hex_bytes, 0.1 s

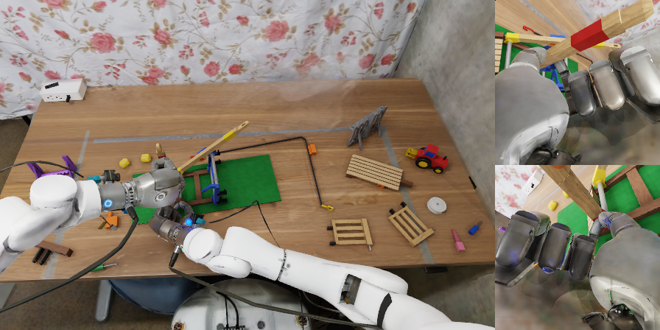R -193 854 446, 2 27 96, 97 -25 4, 0, tips -35 -162 231, -36 -166 233, -19 -147 138, 2 -149 134, 22 -157 126. L -202 707 455, -8 41 91, 99 -6 12, 13, tips -68 158 223, -68 180 224, -35 155 127, -17 158 124, 2 165 116. Camera 896, 0 83 56, 100 0 0

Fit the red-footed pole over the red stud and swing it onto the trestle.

8017FE7F9800800800FFF800800800800800800800800800800800800800800800800800800800800800FFF800800800800800800800800800800800800800800800
